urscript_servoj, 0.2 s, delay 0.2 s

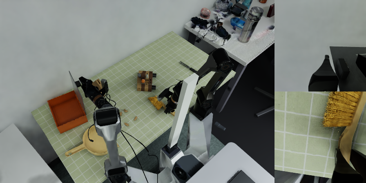R joints 58 79 -17 -18 27 64, 115 -172 18, 16 3 -99, 15 -99 0, 22. L joints -30 101 -42 -33 -61 109, 450 176 227, 100 2 1, 1 2 -100, 56. Camera -321 443 1147, 47 -39 -79, -64 -77 0
servoj([1.0066, 1.3701, -0.3049, -0.3116, 0.4723, 1.1210]) # right
rq_move(200) # right
servoj([-0.5228, 1.7620, -0.7400, -0.5840, -1.0575, 1.8992]) # left
rq_move(112) # left

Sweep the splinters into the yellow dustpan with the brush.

rq_move(226) # right
servoj([-0.5752, 1.6815, -0.8510, -0.6354, -0.9595, 1.7798]) # left
rq_move(109) # left
